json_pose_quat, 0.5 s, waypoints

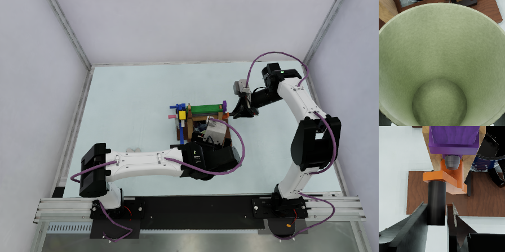R 317 -148 179, -6 86 -51, 100 7 0, 13. L 174 -40 182, 81 -16 -57, -24 -97 -8, 73. Camera -185 7 961, 50 2 -87, 0 -100 -3
{"right": {"position": [0.317, -0.148, 0.179], "rotation": [0.361, -0.594, -0.635, -0.337], "gripper": 0.013}, "left": {"position": [0.174, -0.040, 0.182], "rotation": [0.023, 0.876, -0.125, 0.465], "gripper": 0.073}}

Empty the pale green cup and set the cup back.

{"right": {"gripper": 0.000}, "left": {"position": [0.209, -0.071, 0.170], "rotation": [0.037, 0.798, -0.080, 0.596], "gripper": 0.050}}
